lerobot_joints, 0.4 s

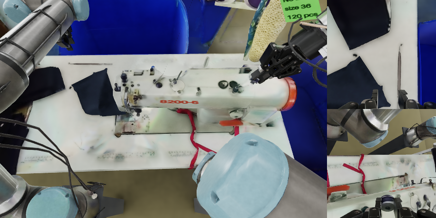R joints 50 -103 93 -50 -70 -41, 334 -289 390, -15 56 -81, 12 83 55, 22. L joints 85 -68 85 -106 -90 85, 639 384 193, -1 0 -100, 100 1 -1, 34. Camera 9 -4 851, 43 -2 -90, -1 -100 2
{"right_j1.pos": 50.1, "right_j2.pos": -102.9, "right_j3.pos": 93.0, "right_j4.pos": -49.7, "right_j5.pos": -70.4, "right_j6.pos": -40.8, "right_grip.pos": 25, "left_j1.pos": 85.4, "left_j2.pos": -68.4, "left_j3.pos": 84.5, "left_j4.pos": -105.8, "left_j5.pos": -90.1, "left_j6.pos": 85.2, "left_grip.pos": 39}

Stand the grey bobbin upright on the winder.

{"right_j1.pos": 55.6, "right_j2.pos": -104.5, "right_j3.pos": 97.2, "right_j4.pos": -58.7, "right_j5.pos": -69.4, "right_j6.pos": -42.7, "right_grip.pos": 0, "left_j1.pos": 85.4, "left_j2.pos": -68.4, "left_j3.pos": 84.5, "left_j4.pos": -105.8, "left_j5.pos": -90.1, "left_j6.pos": 85.2, "left_grip.pos": 39}
